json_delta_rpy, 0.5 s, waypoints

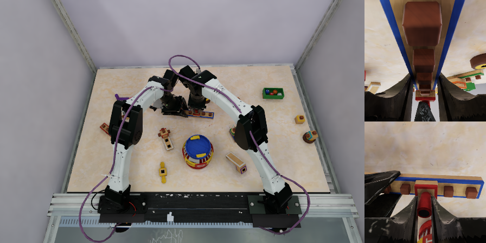R 403 -5 95, 33 -4 -94, -19 -98 -3, 17. L 414 50 52, 3 -32 -95, 98 -18 9, 31. Camera -157 25 959, 50 4 -87, 1 -100 -4

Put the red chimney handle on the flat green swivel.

{"right": {"position": {"x": 4.3, "y": 11.8, "z": 9.6}, "rotation": {"roll": 3.6, "pitch": -2.0, "yaw": -0.3}, "grip": 0.03}, "left": {"position": {"x": -8.6, "y": 5.6, "z": -24.8}, "rotation": {"roll": 2.4, "pitch": 2.7, "yaw": -0.3}, "grip": 0.18}}
